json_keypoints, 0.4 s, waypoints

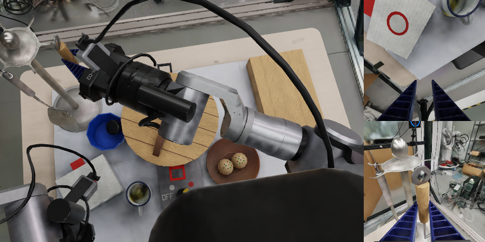R 482 207 356, 59 79 -17, 80 -60 1, 21. L 139 274 161, -3 2 -100, -59 -81 0, 30. Camera 140 26 967, 26 -4 -96, -16 -99 0
{"right": {"points": [411.7, 112.3, 376.1, 465.9, 219.5, 355.9, 498.9, 194.9, 356.1]}, "left": {"points": [143.3, 271.3, 281.1, 124.7, 254.1, 161.3, 153.9, 294.2, 161.2]}}

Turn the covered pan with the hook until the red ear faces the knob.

{"right": {"points": [413.3, 126.4, 372.1, 476.1, 227.2, 352.5, 492.2, 215.3, 352.6]}, "left": {"points": [143.5, 271.6, 281.3, 124.3, 254.2, 161.5, 154.2, 294.4, 161.3]}}
